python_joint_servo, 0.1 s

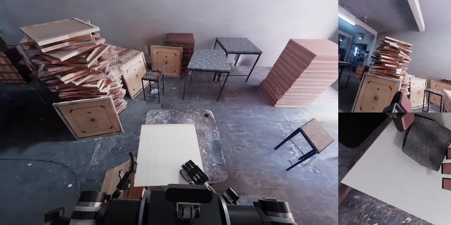R joints 105 -68 -133 -116 -3 26 13, 318 -116 106, 2 82 -58, 97 -15 -18, 95, tips -35 87 165, 23 191 212, 12 215 186, 12 233 155. L joints 81 39 156 106 110 -49 129, 362 480 145, 78 3 -62, -62 3 -78, 117, tips -34 -91 164, 54 -218 212, 50 -245 187, 48 -262 154. Camera -63 69 1344, 67 2 -74, 4 -100 1
right.servo_j([1.828, -1.178, -2.325, -2.025, -0.050, 0.456, 0.234])
right.gripper.move(0.095)
right.move_thumb(-0.035, 0.087, 0.165)
right.move_index(0.023, 0.191, 0.212)
right.move_middle(0.012, 0.215, 0.186)
right.move_ring(0.012, 0.233, 0.155)
left.servo_j([1.412, 0.676, 2.730, 1.857, 1.925, -0.850, 2.252])
left.gripper.move(0.117)
left.move_thumb(-0.034, -0.091, 0.164)
left.move_index(0.054, -0.218, 0.212)
left.move_middle(0.050, -0.245, 0.187)
left.move_ring(0.048, -0.262, 0.154)

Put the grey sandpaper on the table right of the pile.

right.servo_j([1.919, -1.156, -2.351, -2.001, 0.029, 0.469, 0.232])
right.move_thumb(-0.035, 0.086, 0.165)
right.move_ring(0.012, 0.234, 0.156)
left.servo_j([1.411, 0.668, 2.612, 1.852, 1.907, -0.680, 2.252])
left.move_index(0.053, -0.218, 0.212)
